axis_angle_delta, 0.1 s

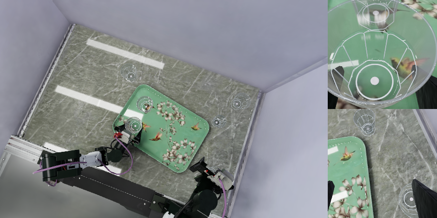R 269 -369 286, 86 -26 -44, -31 -95 -6, 86. L 315 7 45, 98 -14 -13, -14 -99 3, 74. Camera 281 -163 1121, 16 6 -99, 35 -94 0

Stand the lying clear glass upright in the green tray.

right position: 0.0 0.0 0.0
left rotation: -0.44 0.76 -0.49 0.2; gripper: 3.8
